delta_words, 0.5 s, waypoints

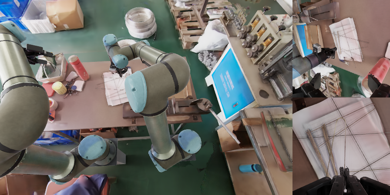R -189 837 626, 3 100 -2, -98 3 18, 3. L -508 554 518, 64 70 30, -75 66 7, 88. Camera 935, 0 89 46, 100 0 0

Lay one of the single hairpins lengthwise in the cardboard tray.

R right 178 up 21 away 3 ccw 9 tipleft 2 close 3 L right 0
